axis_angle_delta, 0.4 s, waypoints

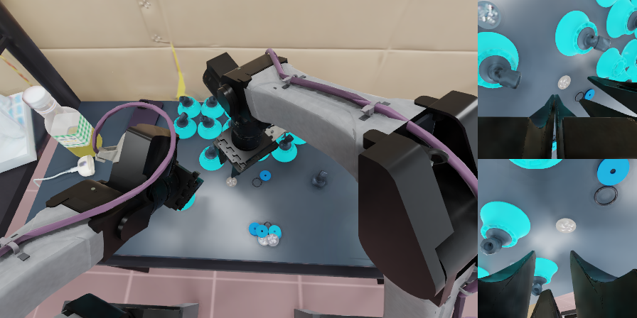R 315 47 59, 6 6 -100, -76 -65 -9, 36. L 272 116 74, 60 -8 -80, 66 -52 54, 0. Camera 71 8 578, 45 4 -89, 4 -100 -2

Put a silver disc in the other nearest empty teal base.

right position: -0.6 -0.3 -2.2; rotation: -0.68 0.71 -0.17 3.1; gripper: 3.6
left position: 0.0 -0.4 0.8; rotation: -0.60 -0.52 -0.61 2.5
